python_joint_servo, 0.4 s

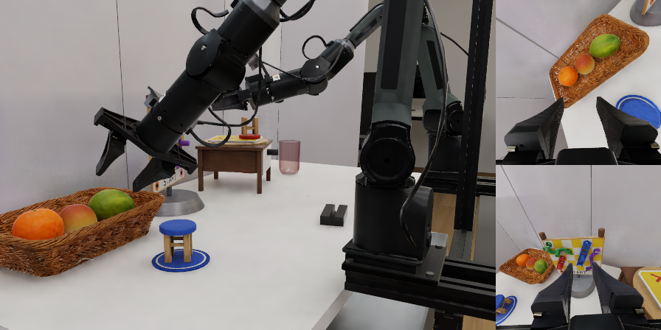R joints 42 109 -63 35 -32 -23, 437 12 233, 87 42 -27, 42 -91 -8, 33. L joints 14 90 -36 40 -4 11, 369 387 146, 70 12 -71, -39 -76 -52, 55. Camera -123 877 282, 48 -86 -18, -87 -49 0
right.servo_j([0.740, 1.904, -1.092, 0.612, -0.555, -0.400])
right.gripper.move(0.033)
left.servo_j([0.252, 1.572, -0.632, 0.690, -0.078, 0.184])
left.gripper.move(0.055)

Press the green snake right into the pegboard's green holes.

right.servo_j([0.816, 2.072, -1.230, 0.634, -0.699, -0.369])
right.gripper.move(0.032)
left.servo_j([0.161, 1.588, -0.844, -0.030, 0.204, 0.822])
left.gripper.move(0.040)
